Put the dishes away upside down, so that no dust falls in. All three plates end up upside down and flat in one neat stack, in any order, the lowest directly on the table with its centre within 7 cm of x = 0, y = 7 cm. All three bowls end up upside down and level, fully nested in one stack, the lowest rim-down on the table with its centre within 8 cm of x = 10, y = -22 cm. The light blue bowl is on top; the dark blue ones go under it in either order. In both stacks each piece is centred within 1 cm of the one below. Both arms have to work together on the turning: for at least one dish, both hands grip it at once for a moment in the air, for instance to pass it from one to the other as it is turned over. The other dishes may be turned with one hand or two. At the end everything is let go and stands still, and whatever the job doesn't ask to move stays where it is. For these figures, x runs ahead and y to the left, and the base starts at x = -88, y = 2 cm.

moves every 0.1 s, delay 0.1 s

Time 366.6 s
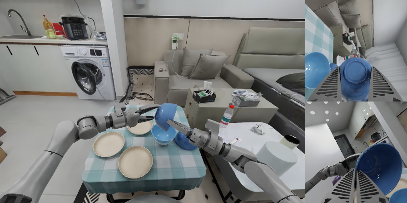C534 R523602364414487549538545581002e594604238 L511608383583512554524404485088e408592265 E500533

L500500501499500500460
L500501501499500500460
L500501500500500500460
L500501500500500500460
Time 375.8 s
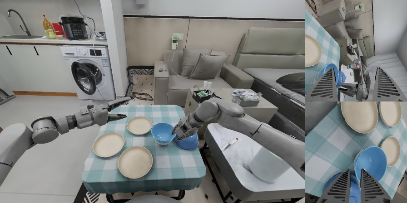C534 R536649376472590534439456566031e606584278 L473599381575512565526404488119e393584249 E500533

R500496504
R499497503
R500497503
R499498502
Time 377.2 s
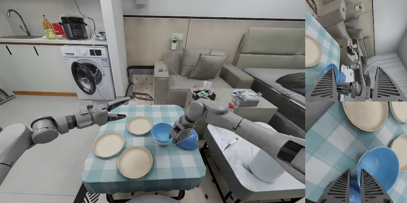C534 R533661378479594526435467569029e599583287 L473599381575513565526404488119e393583249 E500533

R498507508501501500471
R499504502500500500474
R500501501500500500493
hold
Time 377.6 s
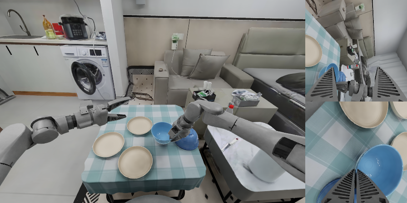C534 R533663380479594527436466569002e598582289 L473599381575513565526404488119e393583249 E500533

hold
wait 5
R500489500502499501499
R500478500504499503498
R501455501507500506499
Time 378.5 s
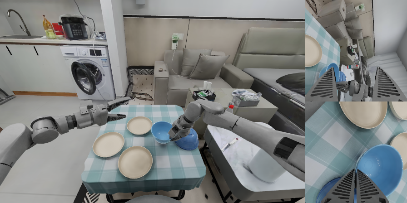C534 R532658381477593529436463567002e601580287 L473599381575513565526404488119e393583249 E500533

R502441499509501509499e538480483
R500437494503506519499e540476479
R501438491496511526498
R502453490489514530498
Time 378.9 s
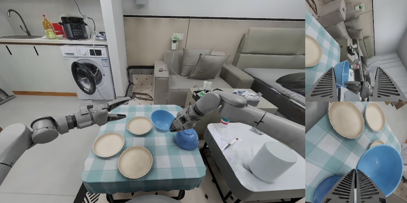C534 R529631379455582536454445569002e612575280 L473599381575513565526404488119e393583249 E500533

R499472484483514533498
R499482485481514533498
R499487486480513533498
R497490486479513533498
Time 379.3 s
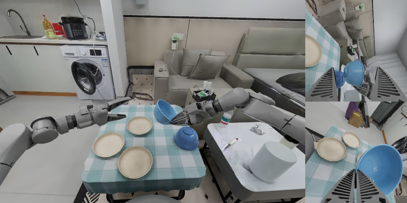C534 R526617374425560528495453588002e618575272 L473599381575513565526404488119e393583249 E500533

R497490486479513533498
R495490485479513533499 L510502498500502500500
R495491485479513533498 L519504496
R494491485479512533498 L531506493500505500500
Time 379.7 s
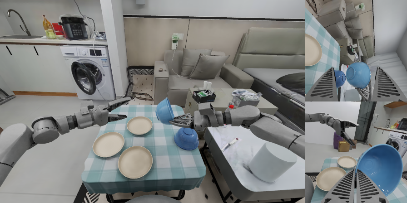C534 R525609371409528531528487595002e617581262 L476600380576513564526404488119e394584250 E500533

R494491485479512534499 L539508492500506500500
R493489484479512533498 L542507492501507500500
R492489483479512532499 L542506492501507500500
R492491484485508524499e487519465 L534503494501505499500
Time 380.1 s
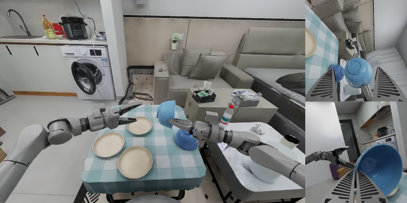C534 R524603368410495544540532586002e615589250 L492604377581513557525404487119e397587253 E500533

R494496487490505516498e488515474 L527502495501504499500
R496500492494502509498 L516500497
R498502495498500503498 L506498500
R500499498 L502499500
